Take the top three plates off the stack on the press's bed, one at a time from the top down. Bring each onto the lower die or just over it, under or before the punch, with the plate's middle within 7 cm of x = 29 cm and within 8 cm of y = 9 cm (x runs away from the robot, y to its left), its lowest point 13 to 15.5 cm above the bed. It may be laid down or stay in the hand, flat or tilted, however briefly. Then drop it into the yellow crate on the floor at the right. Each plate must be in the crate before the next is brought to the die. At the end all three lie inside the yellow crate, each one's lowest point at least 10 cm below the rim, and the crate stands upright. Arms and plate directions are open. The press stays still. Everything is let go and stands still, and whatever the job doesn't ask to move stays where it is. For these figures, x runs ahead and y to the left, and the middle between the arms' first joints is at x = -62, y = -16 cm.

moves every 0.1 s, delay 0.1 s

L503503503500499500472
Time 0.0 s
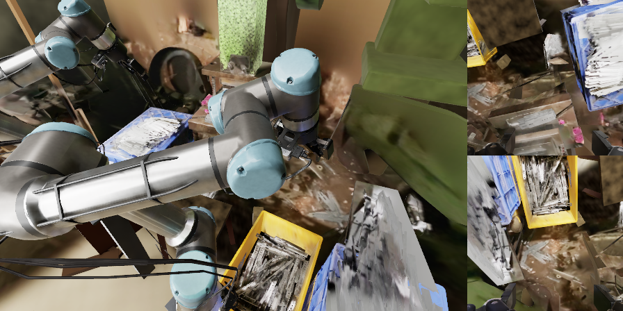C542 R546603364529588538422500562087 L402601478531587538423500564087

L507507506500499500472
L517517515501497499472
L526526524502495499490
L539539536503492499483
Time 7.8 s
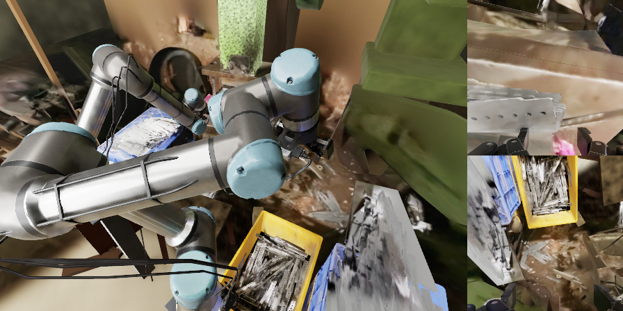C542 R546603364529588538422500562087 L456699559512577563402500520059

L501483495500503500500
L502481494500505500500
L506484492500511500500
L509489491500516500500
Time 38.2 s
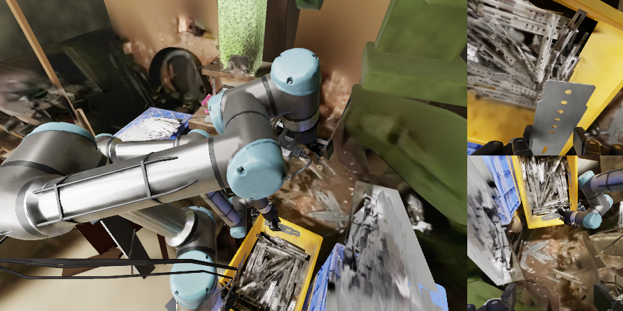C542 R546603364529588538422500562087 L562788415550586493515500599050

L501503498500501500513
L501501499500500500509
hold
hold
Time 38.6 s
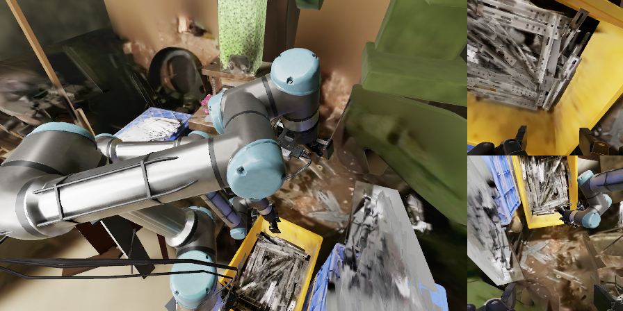C542 R546603364529588538422500562087 L562790414550587492515500599063

hold
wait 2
L498495503
L496490505
L490475513500499499500
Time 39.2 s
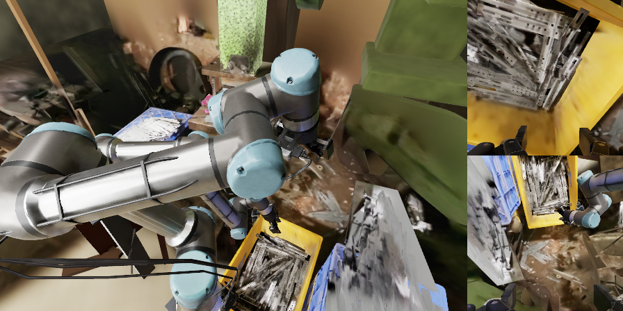C542 R546603364529588538422500562087 L562790414549587493515500599063

L486459520500497498500
L478439530500496497500
L472424537500495497500
L466412545500494496500
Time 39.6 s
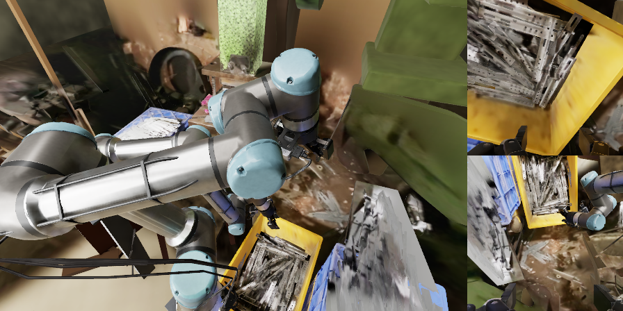C542 R546603364529588538422500562087 L559782418550586493513500599063

L462406550501493496500
L457404555501493496500
L454405559501493496500
L451408563501493496500
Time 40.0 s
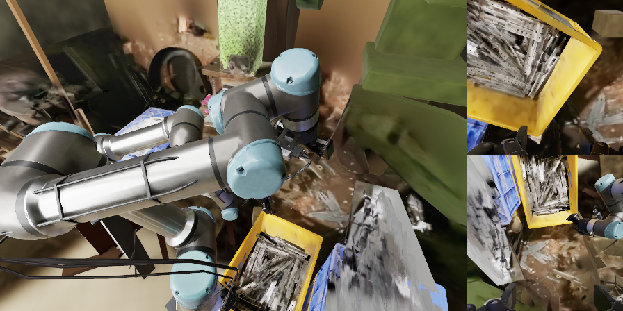C542 R546603364529588538422500562087 L550761430553585497508499600063

L448412567501493495500
L445417570500494495500
L442421573500494495500
L439426576500494496500
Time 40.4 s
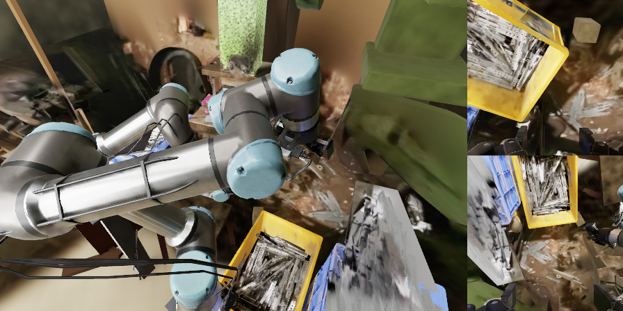C542 R546603364529588538422500562087 L538740445556583500502498600063

L437430578501494496500
L435435580501494496500
L434438581501494496500
L433440582501494496500
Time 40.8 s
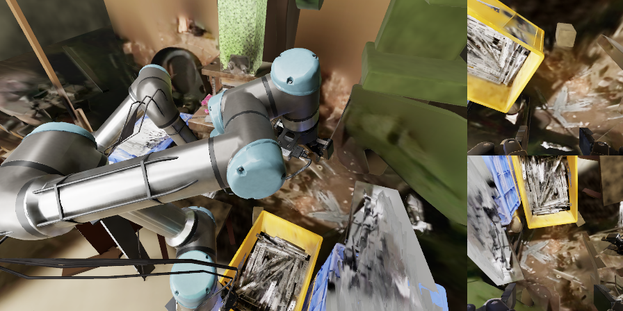C542 R546603364529588538422500562087 L524723464559581504497498600063

L433441583501494497500
L433442583501494497500
L433442583500494497500
L433443584500494496500
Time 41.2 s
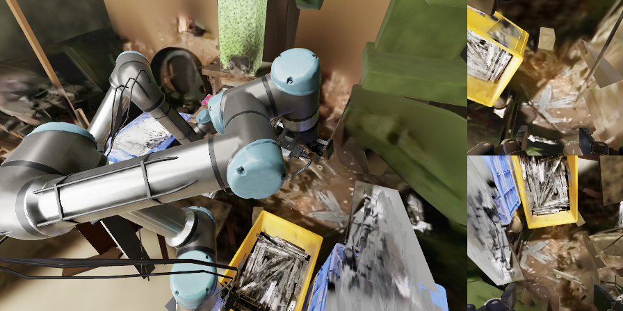C542 R546603364529588538422500562087 L508709484560579507492497600063

L433444585500494496500
L435451589501495497500
L436458593501495497500
L442470598501496497500
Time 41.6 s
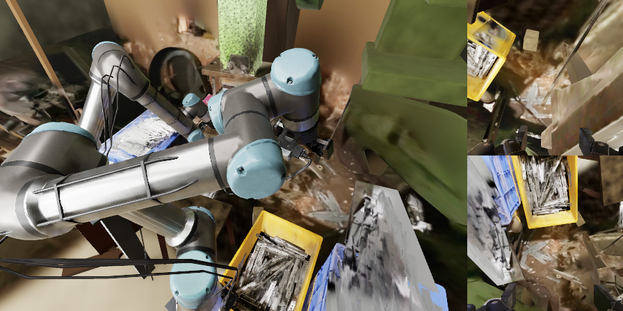C542 R546603364529588538422500562087 L492697505562578510487498599063

L447481602501497498500
L456492595
L463502588
L473506569
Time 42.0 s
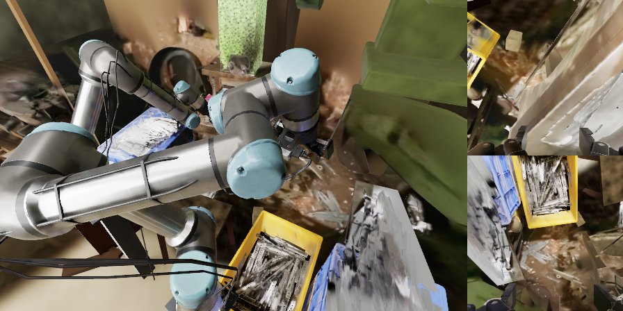C542 R546603364529588538422500562087 L480691528563577512484497599063

L480507553
L487505534
L492503520
L496501510
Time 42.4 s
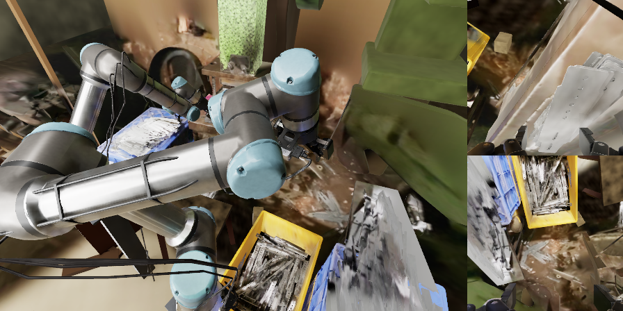C542 R546603364529588538422500562087 L475693542563577513483497599063

L498500505
L499500502
hold
hold
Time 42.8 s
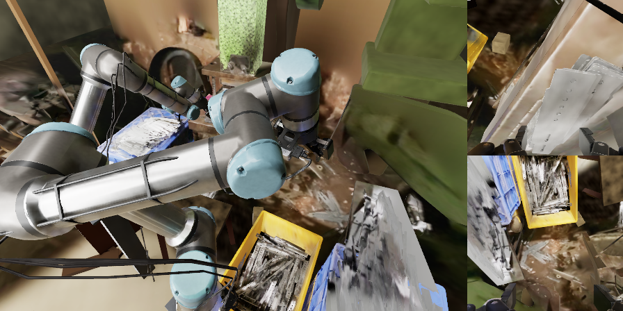C542 R546603364529588538422500562087 L474693544563576513483497599063

hold
hold
hold
hold
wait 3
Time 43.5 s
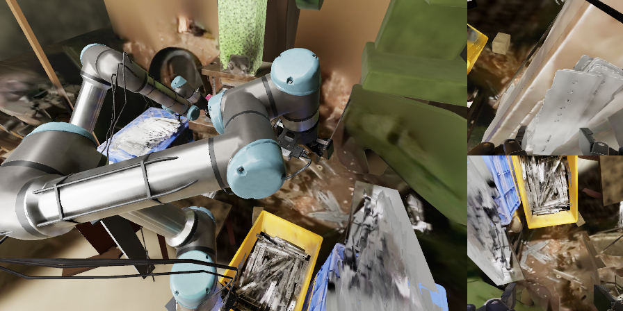C542 R546603364529588538422500562087 L474693544563576513483497599063

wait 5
L501504502
L502508504
L503511505500501500500
L503515505
L503515504
L502514503
L501512502
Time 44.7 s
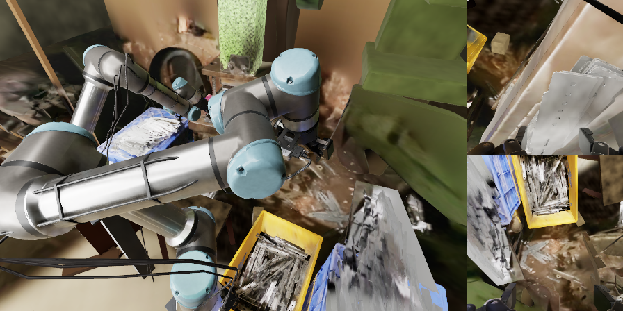C542 R546603364529588538422500562087 L475695545563576512484497599063

L501510501
L500507501
L500505501
L500503501
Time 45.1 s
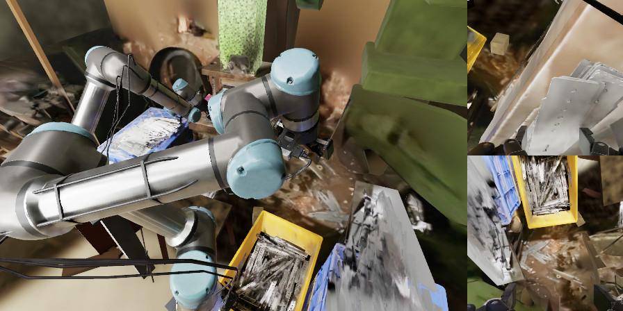C542 R546603364529588538422500562087 L475698545563576512484497599063

L500503500
L500502500
hold
hold
hold
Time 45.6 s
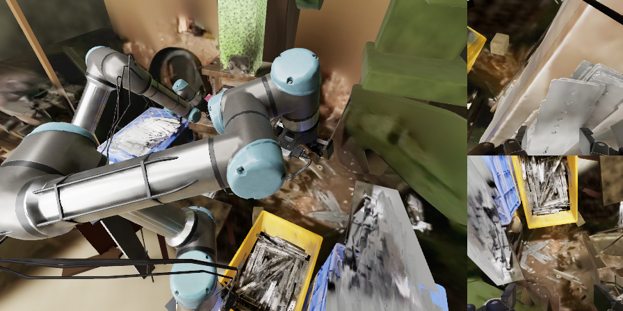C542 R546603364529588538422500562087 L475698545563576512484497599063

hold
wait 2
L500500500500500500481
L500500500500500500481
L500500500500500500481
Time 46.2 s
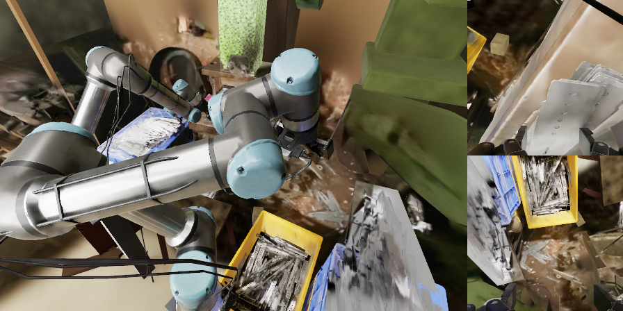C542 R546603364529588538422500562087 L475698545563576512484497599063

hold
L500500500500500500491
L500500500500500500493
L500500500500500500493
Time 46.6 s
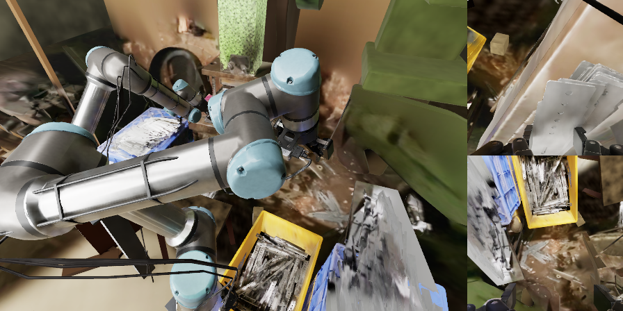C542 R546603364529588538422500562087 L475698546563576512484497599050

L500500500500500500493
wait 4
L500498500
L500496500
L500493499
L500490499
L499489498
L499488498
L499491498
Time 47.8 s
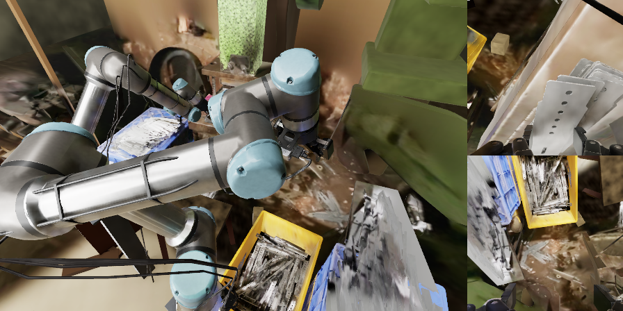C542 R546603364529588538422500562087 L475697545563576512484497599050

L499493498
L500496499
L500497499
L500498499
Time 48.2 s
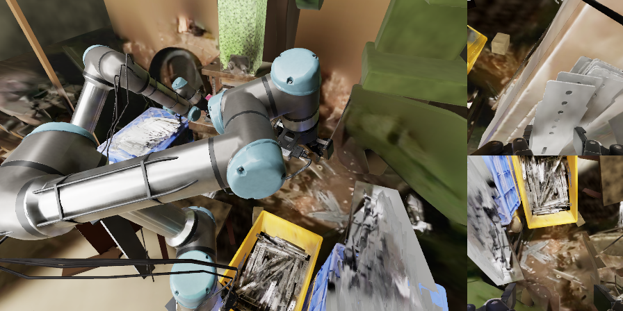C542 R546603364529588538422500562087 L474695545563576512484497599050

L500498499
L500498499
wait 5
L499497496
L497495491
L497483481
L498471473
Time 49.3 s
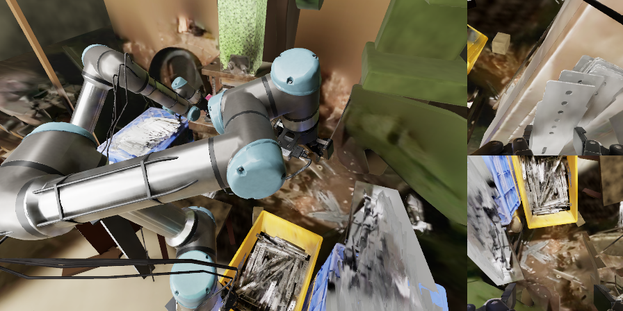C542 R546603364529588538422500562087 L474694544563576512484497599050

L509453472
L519438474
L528430478
L534426482499499500490
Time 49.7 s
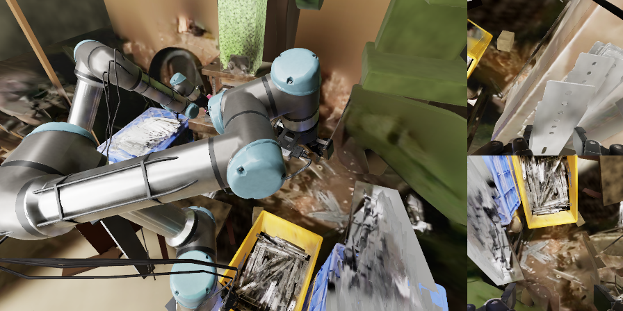C542 R546603364529588538422500562087 L476684538563576512484497599050

L540438494500494500490
L544452504500490500490
L549471516500484500490
L552485526500479500490
